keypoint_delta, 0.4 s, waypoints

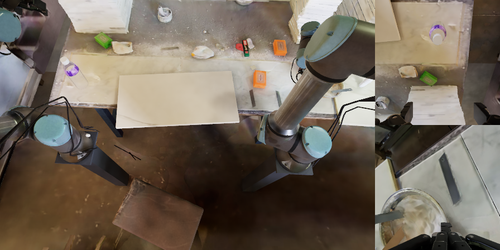R 645 958 674, 43 88 -22, -78 48 40, 0. L -555 591 709, 2 88 48, -100 0 4, 88. Camera 1015, 1 91 41, 100 -1 0

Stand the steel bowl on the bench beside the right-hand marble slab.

R498494500499501500499501500
